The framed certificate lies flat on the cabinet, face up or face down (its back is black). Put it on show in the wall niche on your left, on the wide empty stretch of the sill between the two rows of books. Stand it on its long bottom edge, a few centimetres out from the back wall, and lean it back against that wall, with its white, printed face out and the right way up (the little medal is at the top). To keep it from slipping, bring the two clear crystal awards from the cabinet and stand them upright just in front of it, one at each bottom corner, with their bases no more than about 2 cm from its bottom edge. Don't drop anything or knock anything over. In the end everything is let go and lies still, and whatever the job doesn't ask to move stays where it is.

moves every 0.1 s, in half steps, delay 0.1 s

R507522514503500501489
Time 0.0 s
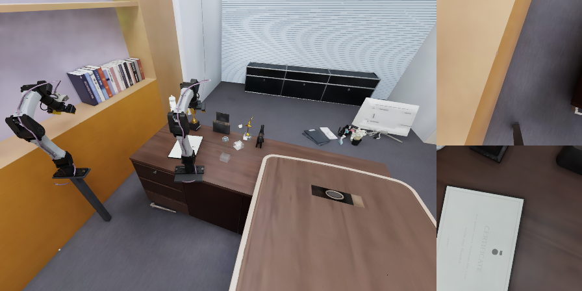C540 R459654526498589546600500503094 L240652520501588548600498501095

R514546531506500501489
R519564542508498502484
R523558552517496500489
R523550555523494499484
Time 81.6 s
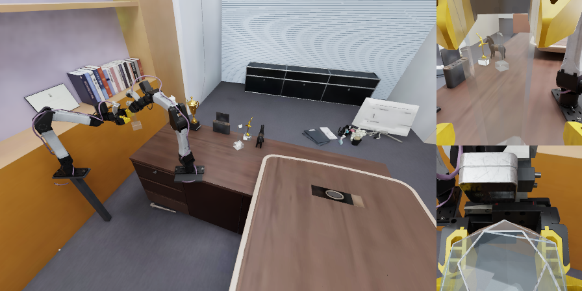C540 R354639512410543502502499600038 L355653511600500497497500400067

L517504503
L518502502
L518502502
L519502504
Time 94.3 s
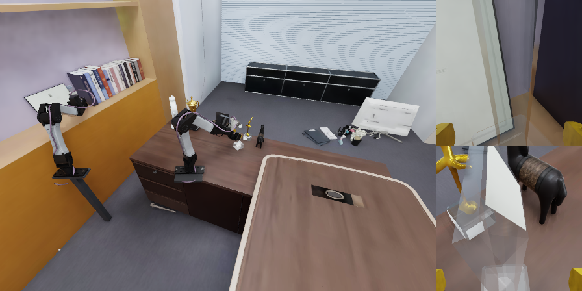C540 R538694518580547538545498411077 L206661590435502576576501565067

R522476519507496493500 L516490481
R522476519507496493500 L518492480
R520476518505496494500 L518484480
R520478518505496494500 L516480481506500501500
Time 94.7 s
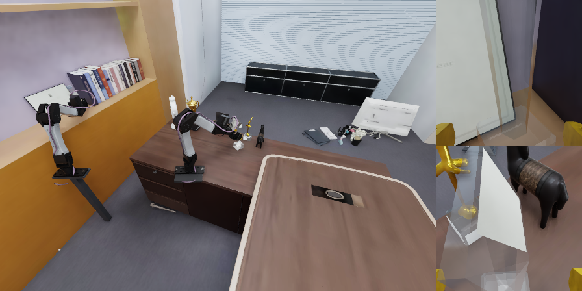C540 R540694518580546539545498410077 L208662588434503575576501566067

R520478518505496494500 L515480480506500501500
R520480518505496494500 L516480481506500501500
R517480518505496494500 L514482485506500501500
R516476516504496492494 L510484490506500501500
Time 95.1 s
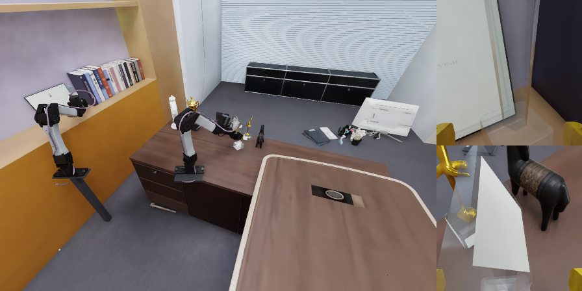C540 R541694519580547539544498410077 L210661585434503575576501566067

R512476514504496492494 L505486494506500501500
R512476514504496492488 L504488495
R512476514505496494488 L505488497
R511476512505496494488 L505488497
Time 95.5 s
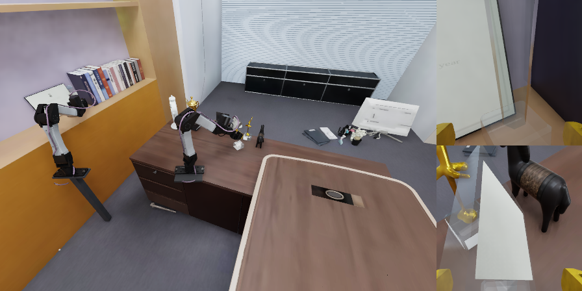C540 R542694520580546539545498411065 L210661585434503575576501566067

R510480510504496495488 L505488497
R506488505502498496488 L503490498
R502496503502498499488 L502494499
R499500503500500500488
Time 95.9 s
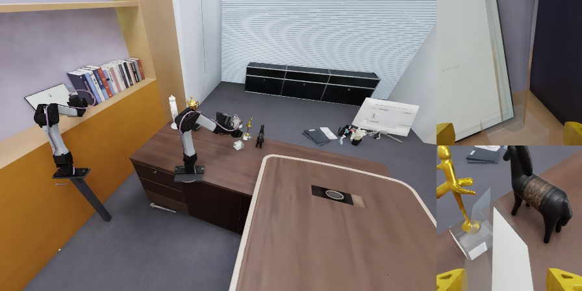C540 R543691521580543541546499411046 L211659585434501576576500566067

R500502500500500500488
R500502500500500500488
R500500500500500500488
R500500500500500500488 L500504500
